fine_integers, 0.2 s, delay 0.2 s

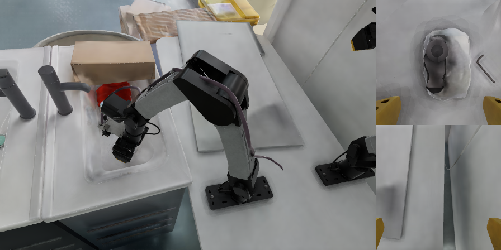R 275 -240 310, 45 1 -89, 1 -100 -1, 94. L 239 505 -30, 12 21 -97, 85 -52 -1, 76. Camera -171 467 663, 55 -22 -81, -22 -97 11
27453,-23960,30960,-30426,-41,-7296,9382,23855,50481,-2995,-26176,-14673,-3139,7574

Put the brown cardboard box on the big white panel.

27461,-23954,30984,-30422,-49,-7313,9400,25011,48693,4911,-25701,-16589,-5324,9400
